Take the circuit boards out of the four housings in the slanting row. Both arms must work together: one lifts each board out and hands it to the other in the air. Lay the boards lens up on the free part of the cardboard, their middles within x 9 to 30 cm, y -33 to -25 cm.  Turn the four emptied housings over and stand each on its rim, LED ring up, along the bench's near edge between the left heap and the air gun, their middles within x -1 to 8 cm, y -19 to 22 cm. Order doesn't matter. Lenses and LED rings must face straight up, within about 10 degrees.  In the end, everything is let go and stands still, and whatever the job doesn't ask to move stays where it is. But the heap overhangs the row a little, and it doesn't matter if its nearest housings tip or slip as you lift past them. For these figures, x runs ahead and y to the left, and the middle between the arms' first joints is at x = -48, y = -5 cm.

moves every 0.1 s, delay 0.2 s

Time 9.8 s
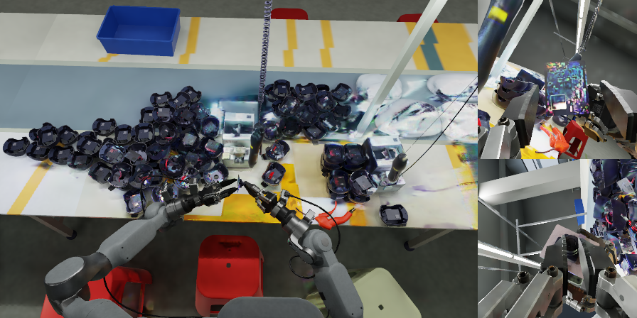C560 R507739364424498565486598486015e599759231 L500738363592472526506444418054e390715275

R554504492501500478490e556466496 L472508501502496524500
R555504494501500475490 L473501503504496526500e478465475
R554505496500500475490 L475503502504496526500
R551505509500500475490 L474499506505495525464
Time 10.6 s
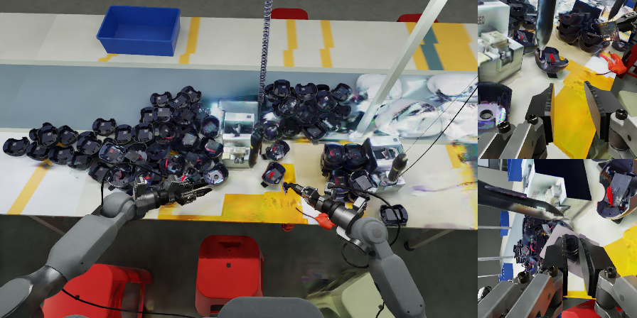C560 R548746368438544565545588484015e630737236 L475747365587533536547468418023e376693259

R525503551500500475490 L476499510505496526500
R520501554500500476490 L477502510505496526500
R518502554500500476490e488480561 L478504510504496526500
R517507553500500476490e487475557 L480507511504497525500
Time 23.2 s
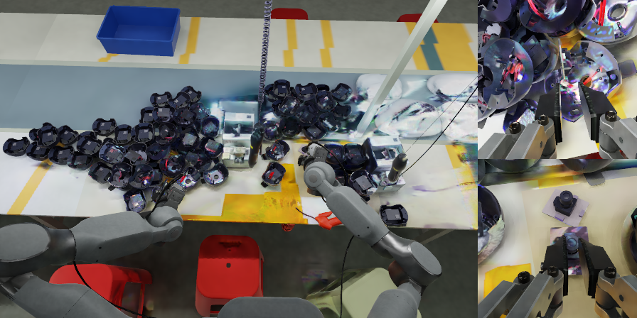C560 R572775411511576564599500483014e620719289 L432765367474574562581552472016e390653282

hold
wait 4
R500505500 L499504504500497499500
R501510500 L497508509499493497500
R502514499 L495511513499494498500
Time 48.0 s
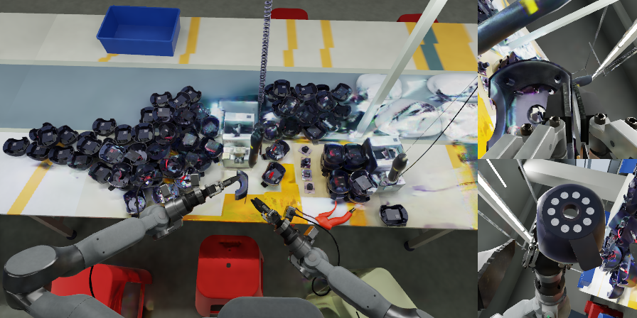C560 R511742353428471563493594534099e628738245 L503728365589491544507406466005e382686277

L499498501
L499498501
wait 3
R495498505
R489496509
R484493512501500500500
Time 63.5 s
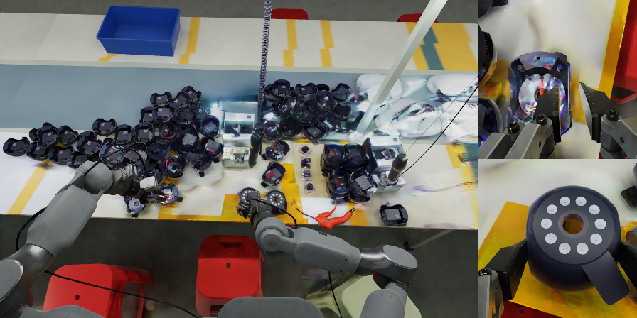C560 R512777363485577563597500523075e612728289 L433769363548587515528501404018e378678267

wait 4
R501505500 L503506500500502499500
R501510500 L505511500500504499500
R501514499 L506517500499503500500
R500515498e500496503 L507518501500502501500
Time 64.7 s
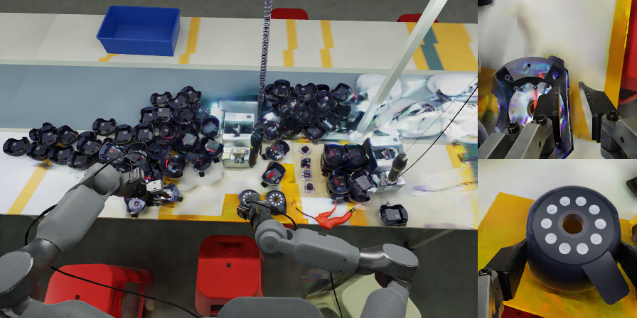C560 R512782363485576563597500523075e613726290 L437777363549586512523500403018e379680271

R499501499500500500512 L500502501
hold
hold
hold
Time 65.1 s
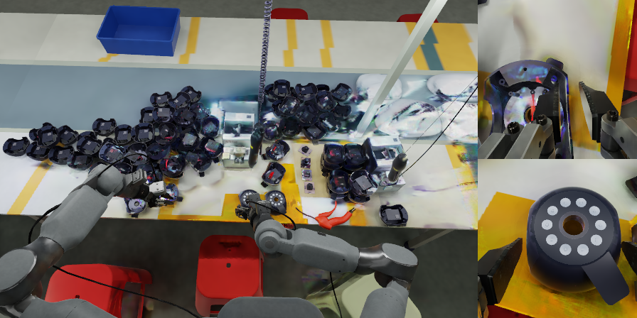C560 R512783363486576563597499523089e612726290 L438779363549587512523500403018e380680273

R499498498 L499500502500500500483
R500494498 L499500502500500500483
R500483496500499502500 L500500501500500500491
R501472496501499503500
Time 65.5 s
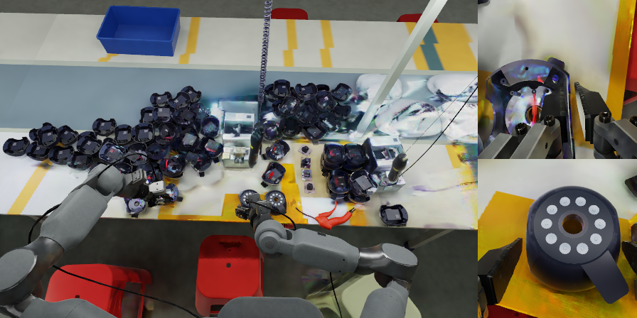C560 R512783363486577563597499522089e613726290 L438779363549586512523500403007e380680273

R500468495502499510500 L501496499
R498470494501497518500 L503492498
R501473492501497521500e539487466 L505476496500500499496
R501473491501497522500 L506461495500499498496
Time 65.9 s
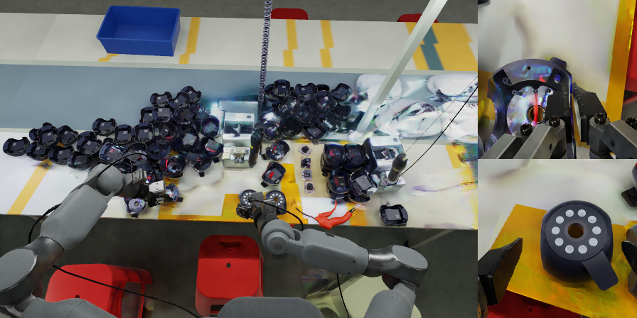C560 R512773361476574563596510525089e619723287 L438778363549587512523500403005e380680272

R499474489501496522511 L506457499497494489496
R501475491501497522511 L507462500494489480496
R500476490501497522508 L501471502492486478496
R499476489500497522500 L502474501491486478496
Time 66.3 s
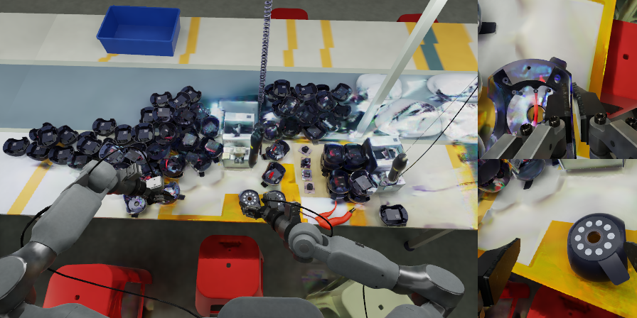C560 R511761357450561562586540530094e633718272 L442765361558581511528492404005e378678268

R494478489500496522500 L507475502491487478496
R490479491501497522500e505507477 L510476502491486478496e496512488
R486488494500497522500e497517484 L512479502491486478496e496512487
R481493496500497522500 L515479502492487478496
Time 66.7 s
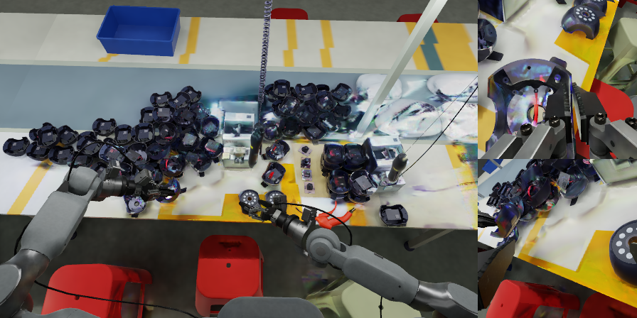C560 R508750352429539559566566536099e639715261 L446753361580558515540468414005e377681264

R478500500500497522500 L517481501491488478496
R476503501500497522500 L518481501491487478496
R477507503499497522500 L519483500491487478496
R476506505499497522500 L520482499491488478496
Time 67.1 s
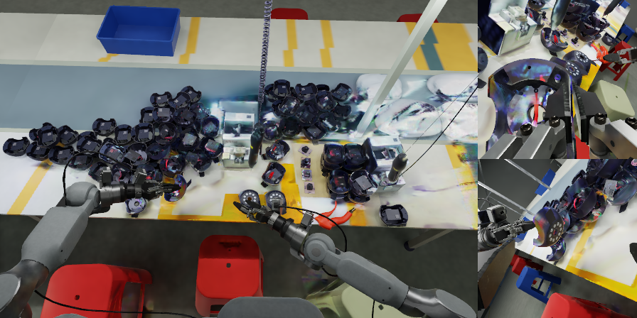C560 R498745350417511554538583541099e635725258 L452743363591532527541443429005e375684259

R478505509499498521500e463541502 L521483499491488478496
R478503509499497521500e459539502 L522484499491488477496
R483501511500498518500 L522486497491489478496
R487502512500499514500 L522487497492490480496
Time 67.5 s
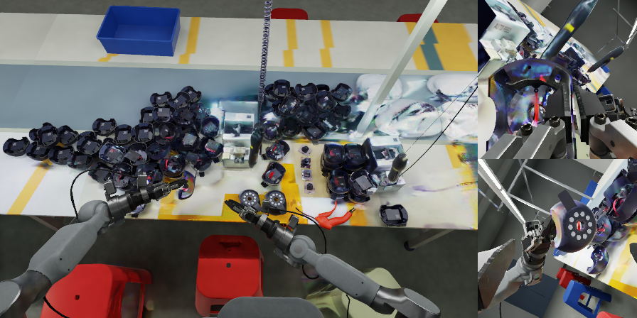C560 R487744351415482549506590542099e622740259 L460734365590505544531423445005e375685256

R489500510500499509500 L519488498494493485496
R490500508499500505500 L517490497495496490496e500507497
R494498506 L512491499498498495496e500506497
R496497504 L509491499
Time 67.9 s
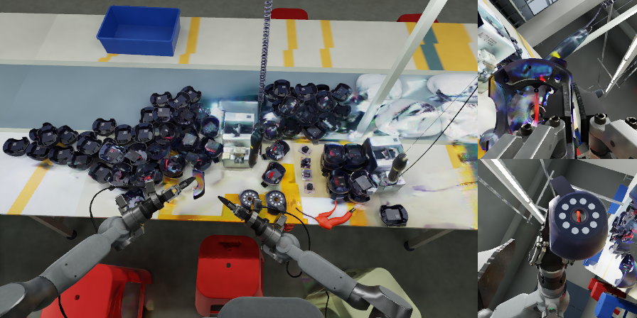C560 R481743355418467547488590542099e611748262 L467729365582488556517411457005e374687255

R499498504 L503494501
R500498503 L501496500
R501499502 L500497501
R501499501 L500497501
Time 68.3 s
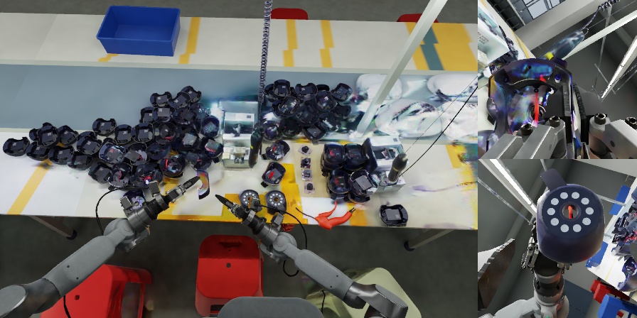C560 R480743356419466548487590542099e608750263 L470728365581487557515410458005e374688254

R501498501 L500497501
R501498501
R500499501
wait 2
R494497503501499500500
R488495506502499500500
R481492509
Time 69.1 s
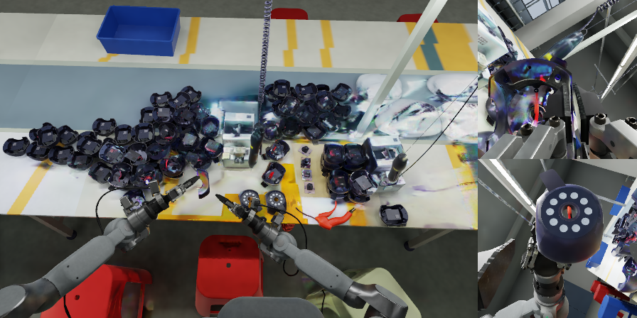C560 R480743356419466548487590542099e608750263 L470727365581486557514410458005e374688254

R478493510
R482494508
R487496506
R492499504501500500463
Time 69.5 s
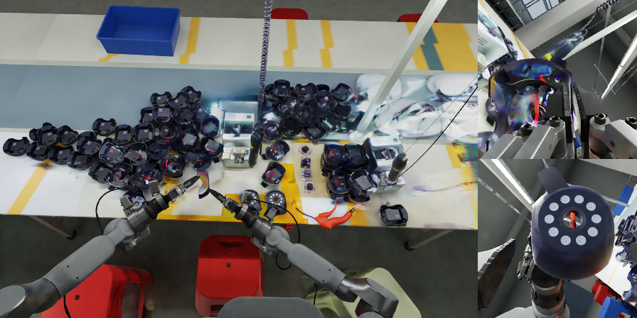C560 R473739360419465546486589543099e603751268 L470727365581486557514410458005e374688254

R495499501501500500463e493504500
R498501500500500500473
R499500499500500500488
R499500499500500500488
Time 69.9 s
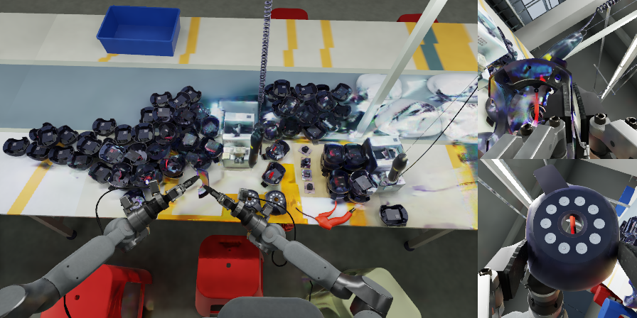C560 R470738362419465546487589544075e600751269 L470727365581486557514411458005e374688254

R499500499500500500488
L500501499500500499514
L500501499500500499514
R503501502 L495502497499500500511
R508500505 L490504494
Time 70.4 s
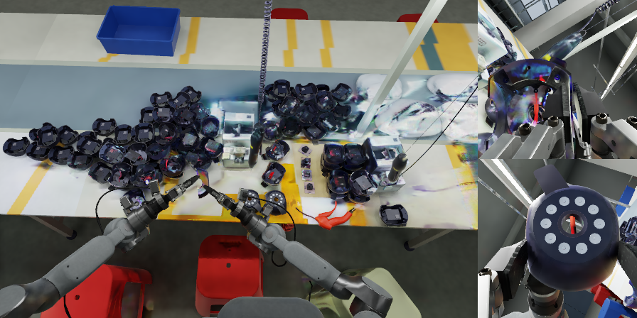C560 R470738361419465546487589544075e600752269 L470727365581485557514411458010e374688254

R516505508500501494490 L476508489498498504500
R521509510500502487490 L467513486495496508500
R520509506501503479490 L461515489491492516500
R515509501502503474490 L463514492489491521500
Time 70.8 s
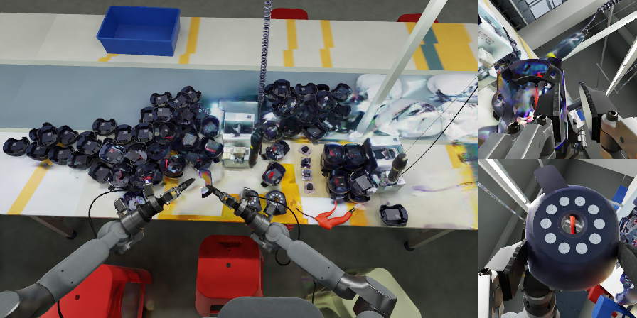C560 R474741364417471548493590543075e604749269 L463729362580490559518410460017e374685248

R510508496502502473490 L465507496489491522500
R507511495501502473490e520482502 L466508498489491523500
R506511495501502473490e512486505 L467508500489491523500
R506511496501503473490 L467510501489490523500
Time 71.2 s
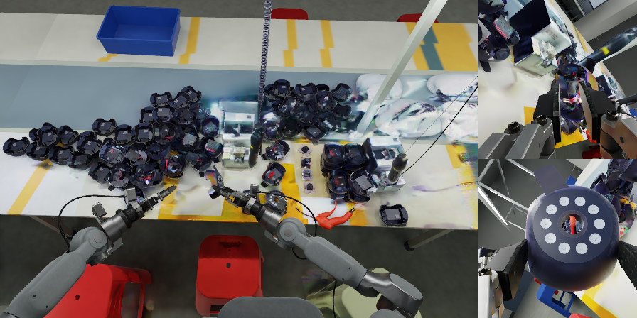C560 R480749365415505552531585543075e616740270 L447738359569526568551416481017e373675232

R504511498502502472490 L468510503489491523500
R502514496501502472490 L469511504489491522500e500497504
R501514498501502473490 L470513507490491522500e498502515
R499514496501502473490e474501527 L474520505488492523500
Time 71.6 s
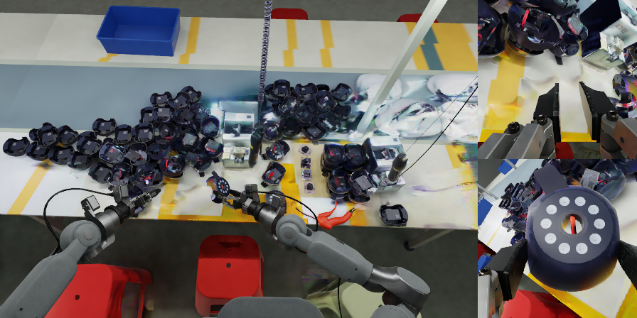C560 R484758365427539556566564540075e618735275 L430745360542560568578438506017e373673226

R499515498501502472490e466502530 L478523507488492523500
R497515498501502472490 L480524510488491522500
R499515501501503474490 L485526510489492520500
R499517500501502475490 L487527512490492520500
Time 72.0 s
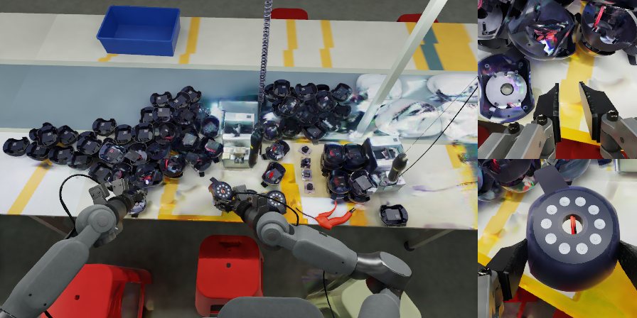C560 R486766364453565559588531536075e607734287 L416755362507581558592473527017e373678236

R500519501500501482490e474483528 L491526511493495513500
R499519501500501489490e486480523 L497526510496498505500
R505514505501501494490 L492519505498498503500
R500509501 L498513502
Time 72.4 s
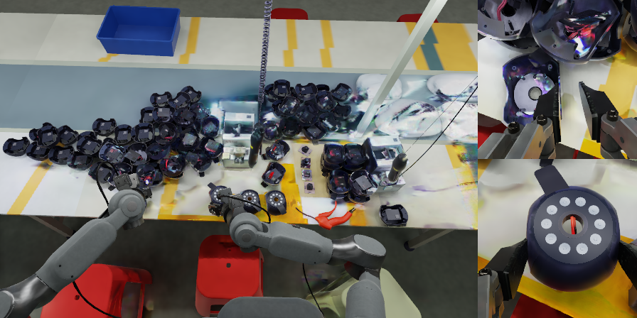C560 R485774363476576560594503533075e594731298 L411765366482586548593498537017e374687254

R502504502e502491506 L499506500
R502503501e502491506 L500504500
R503500503 L501502500
R502500502 L501502500
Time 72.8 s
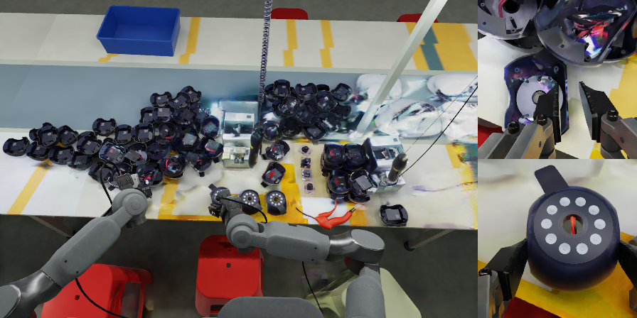C560 R485777363478577561594501533075e593728301 L410769367480586547592501538017e375689257

R501500502 L501502499
R501500501 L501502499
R501501501 L501502500
hold
